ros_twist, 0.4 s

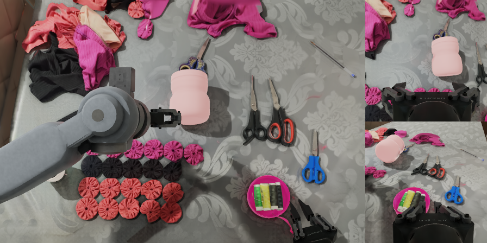R 332 -261 56, 76 26 -59, 32 -95 0, 18. L 481 66 127, 33 -16 -93, 2 -98 18, 102. Camera 147 -26 1137, 31 3 -95, 9 -100 0

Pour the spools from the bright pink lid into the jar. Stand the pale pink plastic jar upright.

right_twist: {linear: {x: 0.000, y: 0.001, z: -0.001}, angular: {x: 0.01, y: 0.00, z: 0.00}}
right_gripper: {position: 0.017}
left_twist: {linear: {x: 0.094, y: -0.150, z: -0.020}, angular: {x: -0.05, y: 0.35, z: 0.11}}
left_gripper: {position: 0.102}
